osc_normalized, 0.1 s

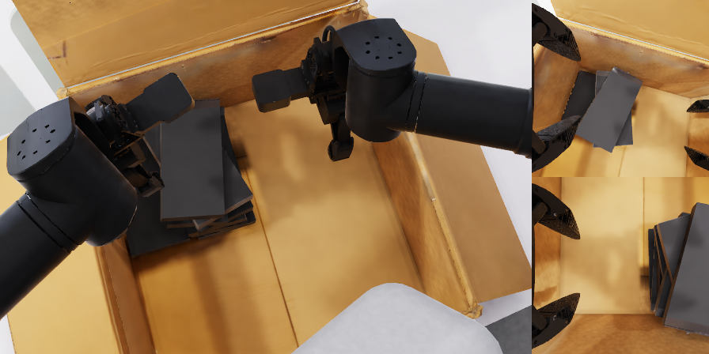R 486 -202 103, 0 7 -100, 99 -12 -1, 92. L 535 86 206, 26 -21 -94, -96 -15 -23, 92. Camera 148 47 1132, 28 -12 -95, -40 -92 0

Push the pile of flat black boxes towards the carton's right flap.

[-0.015, -0.050, 0.049, 0.002, 0.004, 0.007, -1.00, -0.031, -0.018, -0.093, 0.043, 0.104, -0.092, -1.00]
